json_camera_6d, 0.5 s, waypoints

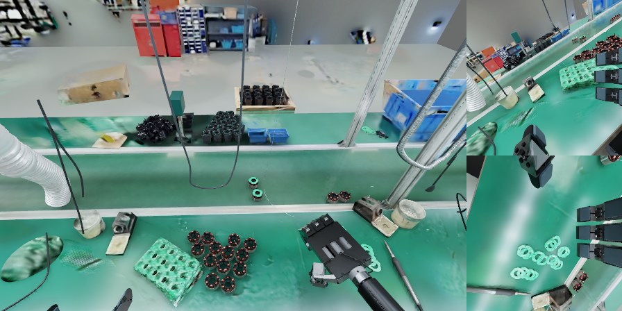R 262 332 686, 27 75 60, -29 66 -69, 75, tips -112 -54 138, -130 -138 139, -107 -159 138, -81 -177 131. L -408 393 577, -30 -32 90, 95 -18 25, 114, tips -111 41 144, -161 174 130, -136 197 130, -109 215 122. Base. Camera 816, 0 -75 -66
{"right": {"position": [0.262, 0.332, 0.686], "rotation": [0.917, -0.012, -0.399, -0.294, 0.657, -0.694], "gripper": 0.075, "thumb": [-0.112, -0.054, 0.138], "index": [-0.130, -0.138, 0.139], "middle": [-0.107, -0.159, 0.138], "ring": [-0.081, -0.177, 0.131]}, "left": {"position": [-0.408, 0.393, 0.577], "rotation": [-0.083, -0.932, -0.353, 0.952, -0.179, 0.249], "gripper": 0.114, "thumb": [-0.111, 0.041, 0.144], "index": [-0.161, 0.174, 0.130], "middle": [-0.136, 0.197, 0.130], "ring": [-0.109, 0.215, 0.122]}, "base": [0.000, 0.000, 0.000]}

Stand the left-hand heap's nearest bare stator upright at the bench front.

{"right": {"position": [0.084, 0.352, 0.708], "rotation": [0.947, -0.181, -0.266, -0.007, 0.816, -0.579], "gripper": 0.074, "thumb": [-0.112, -0.054, 0.138], "index": [-0.131, -0.139, 0.139], "middle": [-0.107, -0.160, 0.138], "ring": [-0.080, -0.176, 0.131]}, "left": {"position": [-0.408, 0.394, 0.577], "rotation": [-0.083, -0.932, -0.353, 0.951, -0.180, 0.250], "gripper": 0.114, "thumb": [-0.112, 0.041, 0.144], "index": [-0.161, 0.174, 0.130], "middle": [-0.135, 0.196, 0.130], "ring": [-0.109, 0.215, 0.122]}, "base": [0.000, 0.000, 0.000]}
